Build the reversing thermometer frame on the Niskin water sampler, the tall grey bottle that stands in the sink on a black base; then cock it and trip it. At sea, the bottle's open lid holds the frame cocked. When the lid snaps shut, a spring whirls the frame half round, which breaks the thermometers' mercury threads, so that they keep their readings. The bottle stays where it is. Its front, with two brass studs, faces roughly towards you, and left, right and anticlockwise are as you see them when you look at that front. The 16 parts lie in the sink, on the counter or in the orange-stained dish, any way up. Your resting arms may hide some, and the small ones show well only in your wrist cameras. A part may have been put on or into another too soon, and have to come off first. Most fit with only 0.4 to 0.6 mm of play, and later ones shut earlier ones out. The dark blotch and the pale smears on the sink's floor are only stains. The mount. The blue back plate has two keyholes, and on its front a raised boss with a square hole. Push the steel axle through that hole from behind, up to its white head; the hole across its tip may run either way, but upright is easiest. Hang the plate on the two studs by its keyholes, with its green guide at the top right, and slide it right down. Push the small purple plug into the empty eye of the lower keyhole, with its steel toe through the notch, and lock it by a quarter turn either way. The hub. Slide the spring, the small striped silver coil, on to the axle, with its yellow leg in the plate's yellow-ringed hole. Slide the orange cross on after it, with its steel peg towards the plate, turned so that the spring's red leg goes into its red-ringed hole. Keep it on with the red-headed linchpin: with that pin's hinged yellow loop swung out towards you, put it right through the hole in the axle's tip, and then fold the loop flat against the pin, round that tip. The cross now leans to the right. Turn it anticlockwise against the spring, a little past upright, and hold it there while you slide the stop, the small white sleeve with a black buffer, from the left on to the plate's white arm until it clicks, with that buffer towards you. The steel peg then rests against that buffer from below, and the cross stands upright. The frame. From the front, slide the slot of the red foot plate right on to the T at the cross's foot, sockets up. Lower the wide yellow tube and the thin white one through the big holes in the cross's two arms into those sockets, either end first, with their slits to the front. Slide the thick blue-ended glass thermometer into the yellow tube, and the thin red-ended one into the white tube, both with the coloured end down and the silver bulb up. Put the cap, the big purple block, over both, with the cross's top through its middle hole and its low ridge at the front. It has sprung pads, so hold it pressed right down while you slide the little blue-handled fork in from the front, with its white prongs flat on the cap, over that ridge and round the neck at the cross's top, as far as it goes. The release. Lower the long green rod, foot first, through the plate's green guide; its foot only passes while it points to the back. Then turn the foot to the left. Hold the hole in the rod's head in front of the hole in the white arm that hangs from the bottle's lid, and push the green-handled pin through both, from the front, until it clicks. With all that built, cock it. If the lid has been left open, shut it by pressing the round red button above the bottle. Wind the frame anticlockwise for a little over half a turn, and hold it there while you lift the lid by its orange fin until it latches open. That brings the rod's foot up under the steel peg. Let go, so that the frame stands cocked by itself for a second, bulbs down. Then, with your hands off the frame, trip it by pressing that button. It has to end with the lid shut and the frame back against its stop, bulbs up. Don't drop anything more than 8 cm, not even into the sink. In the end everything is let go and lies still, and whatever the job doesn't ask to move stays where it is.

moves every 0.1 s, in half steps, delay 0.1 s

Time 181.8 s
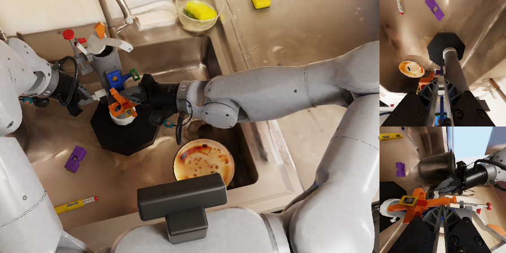C564 R458704371406526524476403510000e582643342 L441716374542588522454500589010e432604307

L506500503
L508500505
L508500505
L508500503
L506500503
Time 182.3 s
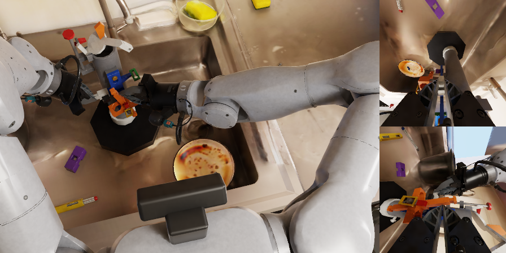C564 R458704371406526524476403510000e582643342 L442716375542588522454500589010e433604307

L510500505
L510498505
L510498503
L508498503
L508498503
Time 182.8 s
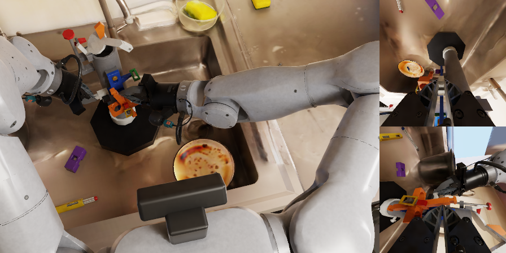C564 R458704371406526524476403510000e582643342 L442716375542588522454500589010e433604307

L510498503
L508498503
L508498503
L510498503
L510498503
R506500503502498502500 L508498503
R512500505506498505500 L506498503
R517502510508500505500 L506498503502500498514
R517506508508500505500 L506498503502500498509
R513506507506500505500 L500488498500500498505
R510506505 L491478493
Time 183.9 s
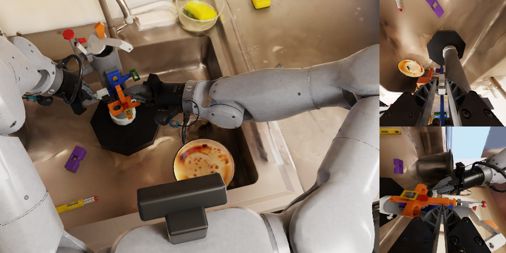C564 R461703372405520524480402504000e584644341 L443715375543588522455500589018e433604306

R508504503502500502500 L484472495
R508504503504500502500 L483474492
R508506505 L483474492
R506504505 L486482495
R514498499 L492492497
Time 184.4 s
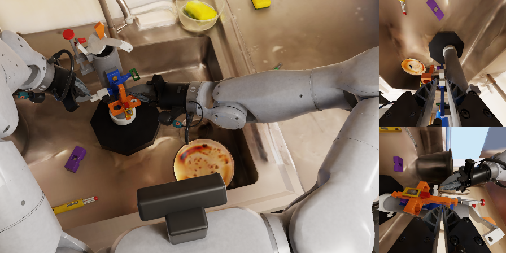C564 R462704373405519524481402502000e586645340 L440709374543587522455500589018e433601304

R525494494 L496500498
R529492492 L496500498
R529492494 L496500498
R529492494 L496500498
R529492494 L496500498
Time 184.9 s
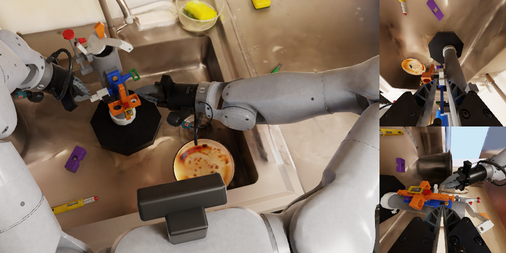C564 R469702371405518524482402502000e591643337 L440709374543587522455500589018e432600303

R518496498 L496500498
R508454501502500500540 L490464495
R504412498502500500540 L487426493
R502426502504500502540 L490442501
R500470502504500502540 L495478506
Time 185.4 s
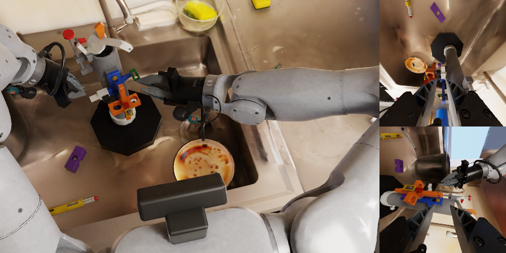C564 R471690371405518524482402501044e595640333 L438700373543588522454500589018e433597300

R500500500500500500538
R500502500500500500523
R500500500500500500508
hold
hold
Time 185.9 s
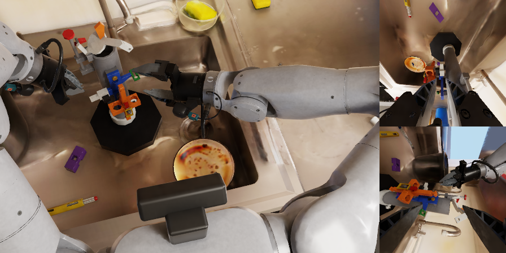C564 R471690371405518525482402501082e598638330 L438699373543588522454500589018e433597299

hold
R510476497
R521450494
R530424497
R534414497
R522442500
R508476503
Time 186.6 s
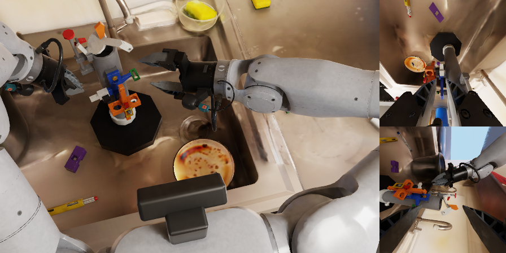C564 R477675369405518524482402501082e604636324 L438699373543587522454500589018e433597299

hold
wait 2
R504502502e502504498
R515510507500504500500e511512491
R533520515502510500500e522524480
R550532522504514500500e531538469
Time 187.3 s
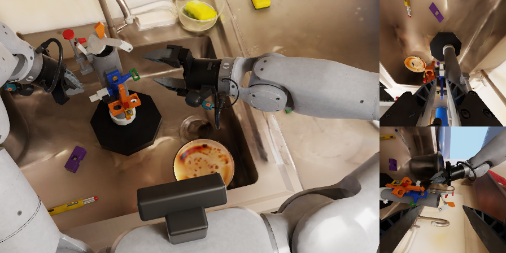C564 R480677371405518527482402500082e607639319 L438699373543587522454500589018e433597299

R568544526504518498500e538546455
R588556530504522496500e543552440
R604568529506526495500e545552422
R624580525507530491500e544550405
R641592514505534484500e540540389
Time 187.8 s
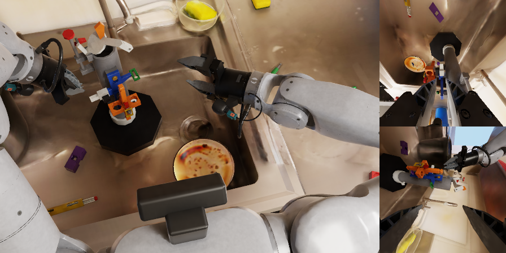C564 R502691377413520545476403496082e616649303 L438699373543587522454500589018e433597299

R660600504506538476500e533526374
R676606487505538470500e524510364
R687602470505538464500e510494356
R697596451504536456500e496474355
R701586429500534452500e482454358
